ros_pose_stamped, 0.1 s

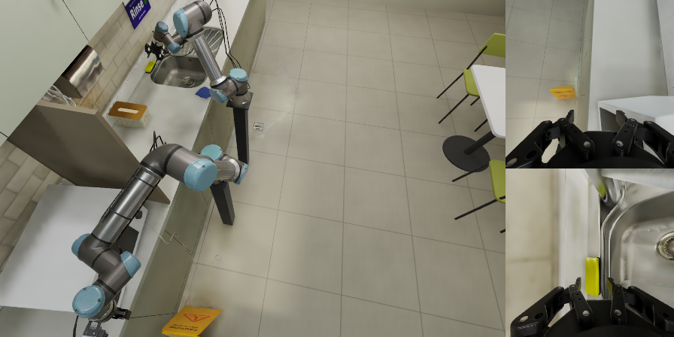R 714 -497 82, 53 1 -85, -85 -1 -53, 58. L 157 1066 228, 21 17 -96, 97 5 22, 88. Camera -353 928 1293, 10 -47 -87, -98 -21 0
right_pose: {position: {x: 0.7143, y: -0.4972, z: 0.0819}, orientation: {x: -0.685, y: 0.675, z: -0.193, w: 0.197}}
right_gripper: {position: 0.0583}
left_pose: {position: {x: 0.1569, y: 1.0663, z: 0.2277}, orientation: {x: 0.674, y: 0.725, z: 0.136, w: 0.019}}
left_gripper: {position: 0.0875}

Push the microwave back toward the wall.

right_pose: {position: {x: 0.7144, y: -0.4973, z: 0.0818}, orientation: {x: -0.684, y: 0.675, z: -0.193, w: 0.196}}
right_gripper: {position: 0.0582}
left_pose: {position: {x: 0.1627, y: 1.0571, z: 0.2505}, orientation: {x: 0.677, y: 0.712, z: 0.171, w: 0.070}}
left_gripper: {position: 0.0876}
